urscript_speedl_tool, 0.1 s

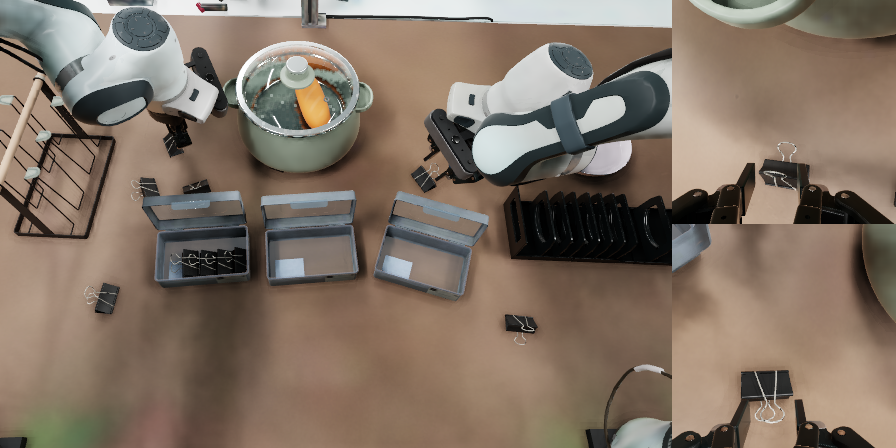R 231 818 546, -31 94 13, -51 -28 81, 40. L -282 812 614, -13 96 26, 41 29 -86, 39. Camera 863, 4 89 45, 100 -4 0

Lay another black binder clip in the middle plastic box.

speedl(in_tool([0.002, -0.006, 0.011, 0.00, 0.01, 0.06]), a=5) # right
rq_move(255) # right
speedl(in_tool([0.000, 0.003, 0.009, 0.00, 0.00, 0.00]), a=5) # left
rq_move(254) # left
